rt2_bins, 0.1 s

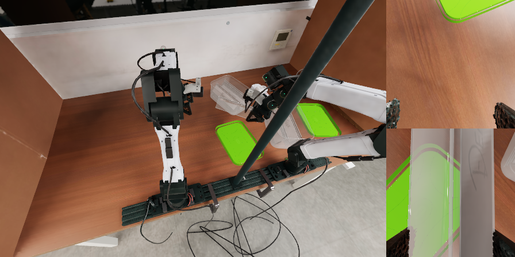R 231 -144 146, 33 33 -88, 72 -70 1, 59. L 343 108 157, -17 -44 -88, -94 34 1, 76. Camera -168 234 667, 59 -16 -79, -26 -96 0

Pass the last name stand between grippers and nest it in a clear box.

0 124 121 128 128 127 114 101 129 131 129 128 128 128 39
